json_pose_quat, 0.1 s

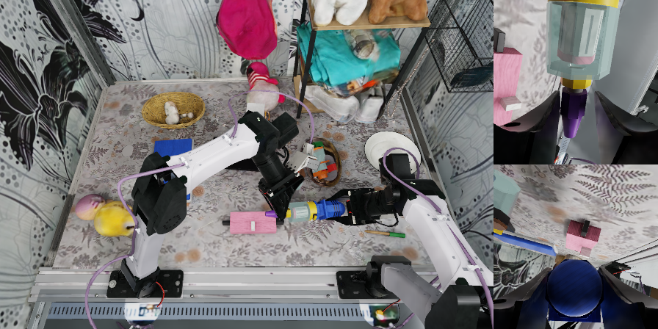R 174 -195 103, 20 50 -84, -96 -8 -27, 42. L 155 -55 144, -51 -47 -72, -67 -31 67, 31. Camera -117 6 852, 50 3 -86, 1 -100 -3
{"right": {"position": [0.174, -0.195, 0.103], "rotation": [0.266, -0.728, 0.625, 0.091], "gripper": 0.042}, "left": {"position": [0.155, -0.055, 0.144], "rotation": [0.358, 0.801, -0.468, -0.107], "gripper": 0.031}}

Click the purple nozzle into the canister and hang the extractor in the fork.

{"right": {"rotation": [0.267, -0.728, 0.625, 0.091], "gripper": 0.000}, "left": {"position": [0.156, -0.052, 0.144], "rotation": [0.367, 0.790, -0.480, -0.105], "gripper": 0.030}}
